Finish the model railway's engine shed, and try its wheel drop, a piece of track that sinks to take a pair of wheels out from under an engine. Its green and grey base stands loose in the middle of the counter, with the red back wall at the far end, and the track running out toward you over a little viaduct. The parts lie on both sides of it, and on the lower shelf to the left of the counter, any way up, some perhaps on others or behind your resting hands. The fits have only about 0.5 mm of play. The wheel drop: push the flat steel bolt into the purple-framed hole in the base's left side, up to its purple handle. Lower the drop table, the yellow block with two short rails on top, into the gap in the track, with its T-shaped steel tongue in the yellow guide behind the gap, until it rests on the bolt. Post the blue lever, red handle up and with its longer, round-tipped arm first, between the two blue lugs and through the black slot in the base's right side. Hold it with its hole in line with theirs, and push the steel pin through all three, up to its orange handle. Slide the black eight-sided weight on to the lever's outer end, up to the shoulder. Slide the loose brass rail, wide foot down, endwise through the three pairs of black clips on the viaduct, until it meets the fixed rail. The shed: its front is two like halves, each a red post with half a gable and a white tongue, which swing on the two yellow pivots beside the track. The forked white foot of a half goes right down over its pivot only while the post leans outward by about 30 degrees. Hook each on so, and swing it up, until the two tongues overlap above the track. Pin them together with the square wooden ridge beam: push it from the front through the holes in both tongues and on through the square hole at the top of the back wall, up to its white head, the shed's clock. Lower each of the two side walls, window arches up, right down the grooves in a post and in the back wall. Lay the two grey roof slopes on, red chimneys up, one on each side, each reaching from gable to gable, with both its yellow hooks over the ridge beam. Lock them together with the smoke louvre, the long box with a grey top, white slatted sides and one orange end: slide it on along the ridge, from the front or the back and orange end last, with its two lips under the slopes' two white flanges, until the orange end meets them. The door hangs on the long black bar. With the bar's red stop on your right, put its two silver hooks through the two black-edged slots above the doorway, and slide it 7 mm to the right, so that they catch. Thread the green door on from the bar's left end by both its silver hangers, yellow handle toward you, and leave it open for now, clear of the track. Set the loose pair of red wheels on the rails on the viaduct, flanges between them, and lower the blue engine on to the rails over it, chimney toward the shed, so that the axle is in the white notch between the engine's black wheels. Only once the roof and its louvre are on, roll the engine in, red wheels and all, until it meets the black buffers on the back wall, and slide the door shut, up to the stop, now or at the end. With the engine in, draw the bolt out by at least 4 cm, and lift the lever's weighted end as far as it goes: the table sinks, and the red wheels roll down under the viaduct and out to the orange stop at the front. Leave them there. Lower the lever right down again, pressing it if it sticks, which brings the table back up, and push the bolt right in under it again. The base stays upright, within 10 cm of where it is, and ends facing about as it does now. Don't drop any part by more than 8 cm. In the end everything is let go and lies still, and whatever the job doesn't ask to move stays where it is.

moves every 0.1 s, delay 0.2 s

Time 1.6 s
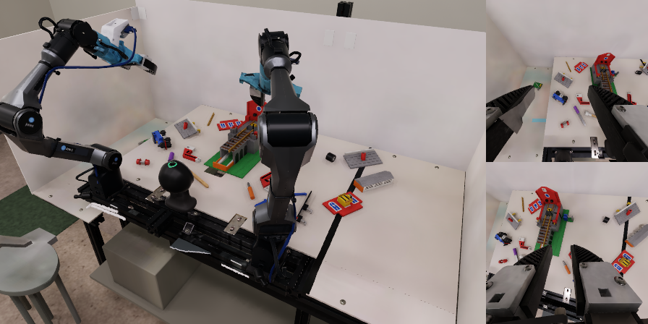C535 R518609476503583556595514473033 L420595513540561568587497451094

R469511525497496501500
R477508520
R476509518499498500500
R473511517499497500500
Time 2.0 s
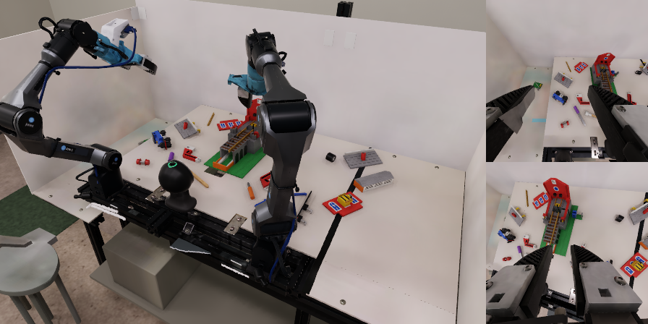C535 R509614482499586551596515476033 L420595513540561568587497451094

R467513519498497500500
R475510516
R474510514499498500500
R471511513499497500500
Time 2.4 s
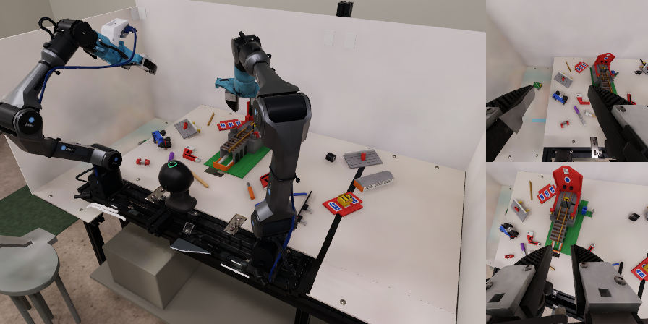C535 R499619486497588548597514480033 L420595513540561568587497451094

R465514514499496499500
R474511512
R473512510500498499500
R470513509499498499500
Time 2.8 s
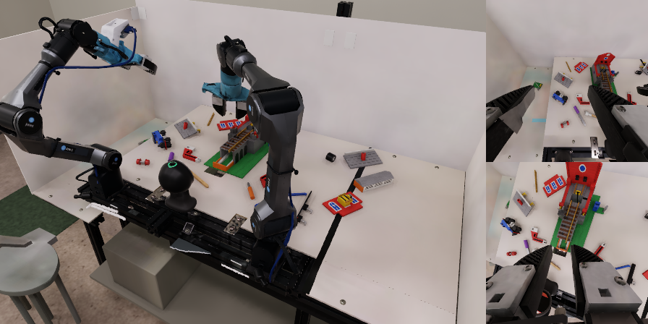C535 R491623489495589544597514482033 L420595513540561568587497451094

R464515509499497499500
R473511507
R473512505500498500500
R470514505499497499500
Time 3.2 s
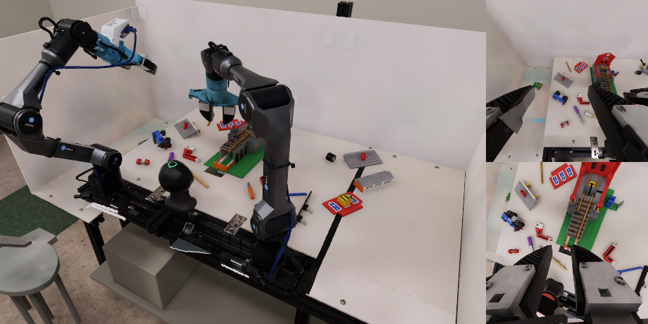C535 R480629490495591541598512485033 L420595513540561568587497451094

R464517504499497499500
R473513504
R473513501500498499500
R470514501500497499500
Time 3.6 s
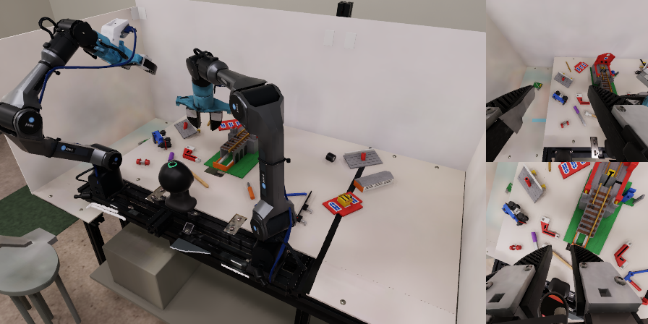C535 R469635490495593537599510489033 L420595513540561568587497451094

R465517500500496499500
R473514500500497499500
R473514498500498499500
R471516497501498499500
